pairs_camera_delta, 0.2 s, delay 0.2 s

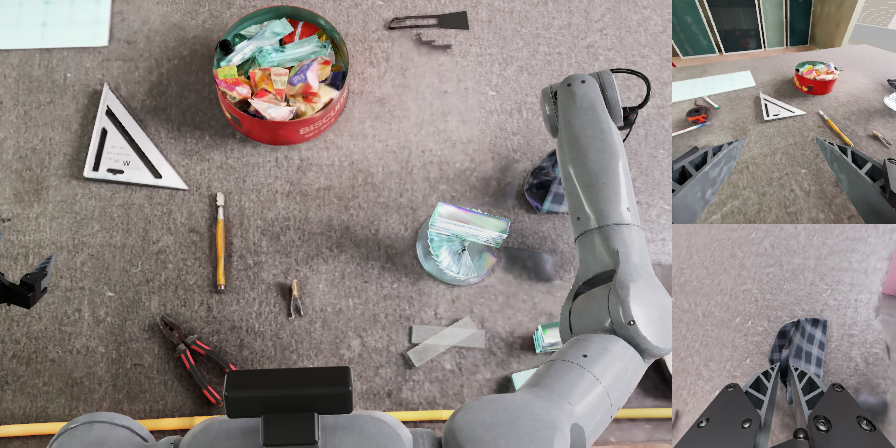R 406 -126 1389, 30 15 94, 18 96 -21, 9. L -445 38 1227, 29 -50 81, 94 33 -13, 83. Camera 1376, 0 -36 -93

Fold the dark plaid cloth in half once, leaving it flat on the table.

R: position x=-8 y=-14 z=+47 rotation rx=+4.9 ry=-1.2 rz=+0.6 grip=-9
